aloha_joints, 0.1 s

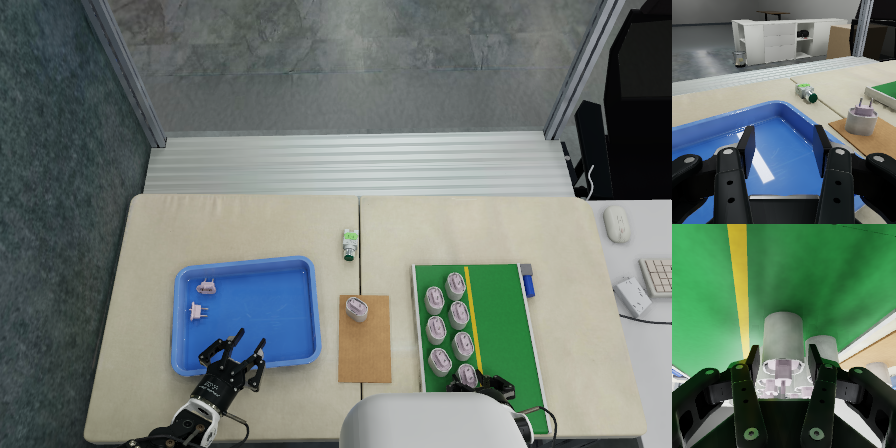R joints 17 -26 22 -119 -110 -22 -46, 308 -223 59, 66 11 -74, -17 99 -1, 49. L joints -13 61 -67 -106 -31 20 29, 377 232 139, 87 -45 -20, -46 -89 1, 49. Camera 4 50 1266, 50 0 -87, -2 -100 -1
[-0.220, 1.069, -1.170, -1.854, -0.535, 0.347, 0.508, 0.54, 0.293, -0.458, 0.389, -2.075, -1.922, -0.386, -0.810, 0.55]

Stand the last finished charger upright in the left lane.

[-0.220, 1.069, -1.170, -1.854, -0.535, 0.347, 0.508, 0.56, 0.316, -0.495, 0.369, -2.196, -1.917, -0.412, -0.894, 0.57]
